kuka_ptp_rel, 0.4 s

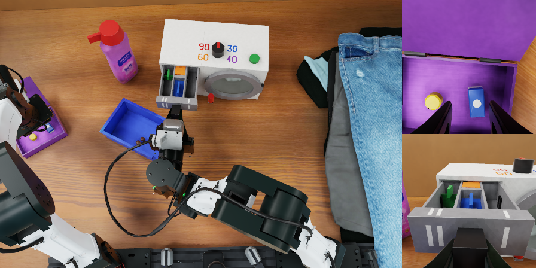R joints 64 126 56 66 70 3, 341 82 139, 99 -11 -1, -11 -99 1, 20. L joints 28 108 73 -36 -3 -8, 361 453 63, 26 19 -95, 59 -80 0, 30. Camera 28 28 894, 33 -1 -95, -2 -100 0

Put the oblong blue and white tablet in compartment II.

R: GRIP(0.0)
L: PTP_REL {A1 -0.29, A2 0.97, A3 -1.29, A4 2.31, A5 -0.55, A6 -0.58}
L: GRIP(31.0)
